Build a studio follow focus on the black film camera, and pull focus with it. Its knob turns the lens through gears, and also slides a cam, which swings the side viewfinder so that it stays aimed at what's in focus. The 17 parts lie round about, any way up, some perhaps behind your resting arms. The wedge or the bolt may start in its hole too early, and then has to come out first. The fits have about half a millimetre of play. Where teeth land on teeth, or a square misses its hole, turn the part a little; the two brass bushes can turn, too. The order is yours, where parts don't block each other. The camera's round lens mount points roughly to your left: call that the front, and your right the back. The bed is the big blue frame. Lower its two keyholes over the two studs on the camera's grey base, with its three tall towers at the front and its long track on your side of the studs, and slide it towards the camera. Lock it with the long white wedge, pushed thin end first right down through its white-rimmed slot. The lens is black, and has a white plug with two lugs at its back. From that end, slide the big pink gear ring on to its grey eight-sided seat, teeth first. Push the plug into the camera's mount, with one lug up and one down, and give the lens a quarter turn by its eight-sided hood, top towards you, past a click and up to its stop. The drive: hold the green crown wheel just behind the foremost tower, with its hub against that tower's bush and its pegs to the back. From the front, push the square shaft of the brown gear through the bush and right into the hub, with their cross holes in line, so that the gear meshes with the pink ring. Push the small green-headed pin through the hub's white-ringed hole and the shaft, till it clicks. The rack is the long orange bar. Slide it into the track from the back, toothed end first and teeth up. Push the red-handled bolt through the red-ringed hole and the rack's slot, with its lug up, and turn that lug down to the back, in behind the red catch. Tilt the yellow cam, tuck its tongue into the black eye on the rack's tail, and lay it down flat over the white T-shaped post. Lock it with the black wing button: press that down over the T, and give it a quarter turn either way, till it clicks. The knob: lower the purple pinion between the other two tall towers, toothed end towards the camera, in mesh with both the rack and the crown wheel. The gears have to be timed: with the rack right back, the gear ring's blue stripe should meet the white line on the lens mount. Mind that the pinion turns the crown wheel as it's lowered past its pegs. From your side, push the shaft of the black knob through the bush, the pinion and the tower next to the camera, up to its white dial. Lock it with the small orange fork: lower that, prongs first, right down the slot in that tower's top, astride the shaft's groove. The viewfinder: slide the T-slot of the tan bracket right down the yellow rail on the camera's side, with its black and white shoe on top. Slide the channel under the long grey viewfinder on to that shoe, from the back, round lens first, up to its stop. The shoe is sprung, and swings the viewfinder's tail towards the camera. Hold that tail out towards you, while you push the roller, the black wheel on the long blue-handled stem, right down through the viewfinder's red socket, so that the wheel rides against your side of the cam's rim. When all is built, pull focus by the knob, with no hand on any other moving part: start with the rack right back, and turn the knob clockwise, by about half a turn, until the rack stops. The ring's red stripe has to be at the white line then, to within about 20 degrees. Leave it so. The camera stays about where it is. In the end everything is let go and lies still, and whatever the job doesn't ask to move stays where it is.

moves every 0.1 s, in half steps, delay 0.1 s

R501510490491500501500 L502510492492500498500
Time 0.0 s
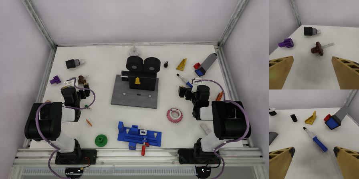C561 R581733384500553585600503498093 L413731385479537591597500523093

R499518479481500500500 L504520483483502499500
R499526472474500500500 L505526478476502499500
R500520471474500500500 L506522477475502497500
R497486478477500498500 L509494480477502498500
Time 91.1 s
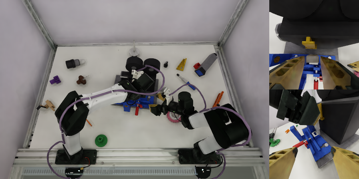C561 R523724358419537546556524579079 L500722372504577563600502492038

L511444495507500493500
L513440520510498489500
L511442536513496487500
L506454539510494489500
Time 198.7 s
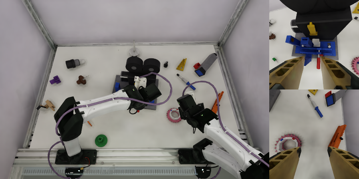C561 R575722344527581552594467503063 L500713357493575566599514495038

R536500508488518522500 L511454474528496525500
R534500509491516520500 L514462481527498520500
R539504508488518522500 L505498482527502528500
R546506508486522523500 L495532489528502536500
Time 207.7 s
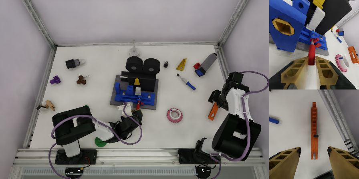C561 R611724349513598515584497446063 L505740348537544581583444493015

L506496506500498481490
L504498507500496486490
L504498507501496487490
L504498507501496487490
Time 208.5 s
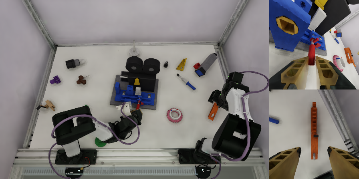C561 R611724349513598515584497446063 L505740348540543581579439494015

L504498507503498493490
L503498505
L502498503
hold
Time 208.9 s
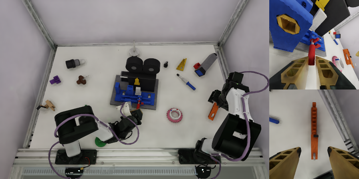C561 R611724349513598515584497446063 L505740348540541582577437494015

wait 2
L496500498499498503490
L491502497501494504490
L490502488500494507490
L488502482502494511490
L485502477502492513490
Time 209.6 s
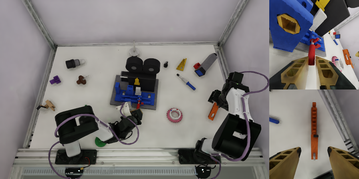C561 R611724349513598515584497446063 L506740348540541582577436494015

L484502475502492513490
L483500470500492512490
L482498469499494510490
L484498475501494509490
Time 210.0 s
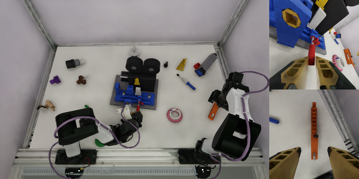C561 R611724349513598515584497446063 L505740345538541583578438495015

L483498478501496509490
L483498478501496509490
L484498475500498507490
L484498475500498507490
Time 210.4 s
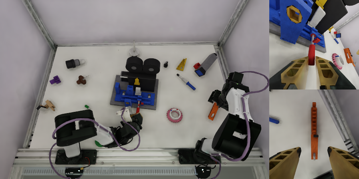C561 R611724349513598515584497446063 L505740342537541584579439496015

L486498475500500507490
L491498475500502507490
L495500474498504508490
L498506475497508509490
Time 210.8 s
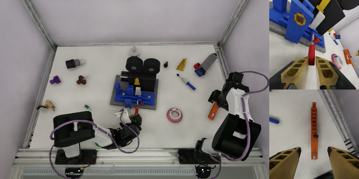C561 R611724349513598515584497446063 L504738341535539585578438497015

L497508478495508510490
L499510479495508510490
L499508479494508509490
L499510479494508509490
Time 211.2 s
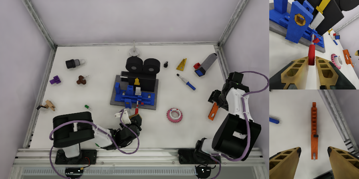C561 R611724349513598515584497446063 L504738341535538586578438496015

L500510481494508509490
L498514487495506510490
L497516492495504508490
L500512493496504505490
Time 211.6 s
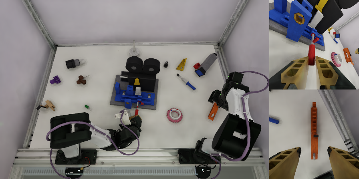C561 R611724349513598515584497446063 L503738339535540585580440496015

L502506496
L502504496
L503500498
hold
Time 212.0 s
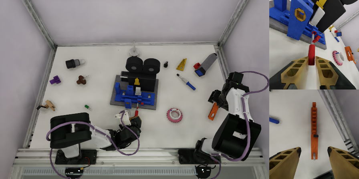C561 R611724349513598515584497446063 L503739338535542583581441496015

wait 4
R507508515507498500500
R514514529513498498500
R517534527512498500492
R519552521508500502492
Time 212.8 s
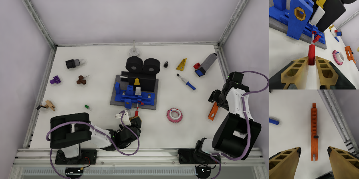C561 R612725351513598516584498446062 L503740338536542583581441495015

R512560511504500502495
R507556507
R504542509504498499500
R504536509
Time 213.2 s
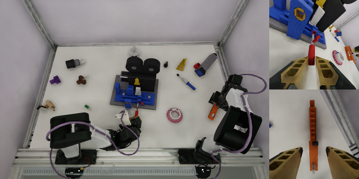C561 R614733352512598515583498445056 L503739338536542583581441495015

R502532506503498501500
R500530500501498502500
R499524498
R498518497
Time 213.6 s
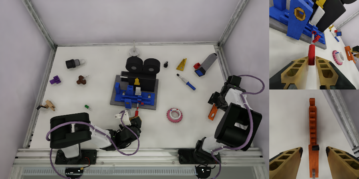C561 R614736353512598515583498445056 L503739338536542583581441495015

R498516497
R498514497
R498514497
R498516497
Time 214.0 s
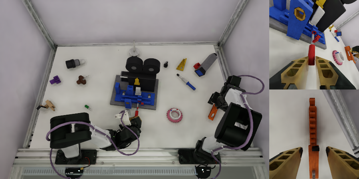C561 R614736353512598516583498445056 L503739338536542583581441495015

R498512497501498502460
R498506501501498502460
R499502503500498500464
R501502502500500500476
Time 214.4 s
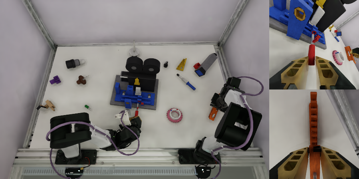C561 R614738352511598516584499446025 L503739338536542583581441495015

R501500502500500500476
R501500502500500500476
R495492492495500503490
R489484479490500507490
R491462482492500505490
R492438488495500503490
R500428500500500500490
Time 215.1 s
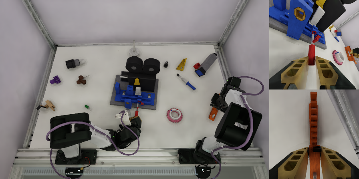C561 R613737351510599514584499446025 L503739338536542583581441495015

R505424511507500496490
R504438509508500495490
R501452502507500496490
R498464497
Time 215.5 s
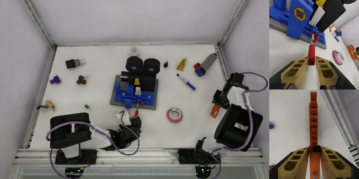C561 R614731353510598515584499446025 L503739338536542583581441495015

R499466498
R500466500
R500466500
R501468502
